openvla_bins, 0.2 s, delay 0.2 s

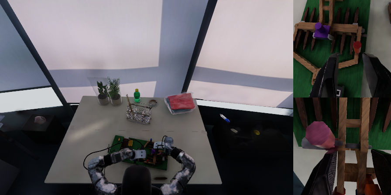R 139 395 1002, -1 69 73, 14 -72 68, 42. L -15 408 941, 69 41 60, -2 83 -56, 30. Camera 1073, 3 -69 -73

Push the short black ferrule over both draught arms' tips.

129 127 128 128 128 128 141 111 124 138 120 127 137 121
